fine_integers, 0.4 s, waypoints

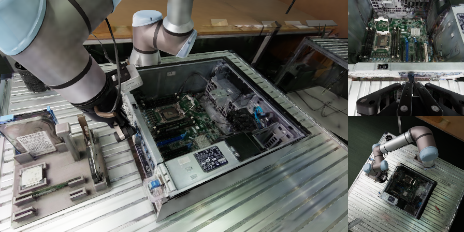R 456 -204 145, 0 42 -91, 100 0 0, 0. Camera 721 -275 515, -55 39 -73, 43 89 16
45556,-20404,14495,-19855,-19833,-4321,23

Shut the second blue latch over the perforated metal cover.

45570,-19998,14384,-19843,-19807,-4357,0
